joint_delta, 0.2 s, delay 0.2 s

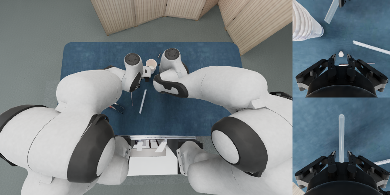R joints 9 24 13 -127 -10 150 100, 506 -39 45, 0 0 -100, -90 43 0, 41. L joints -5 14 -8 -141 5 155 23, 467 139 53, 0 0 -100, -100 -10 0, 41. Camera 205 54 857, 18 2 -98, 6 -100 -1

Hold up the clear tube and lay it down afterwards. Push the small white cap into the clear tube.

R505523493502492520505499 L497523504506506516494499
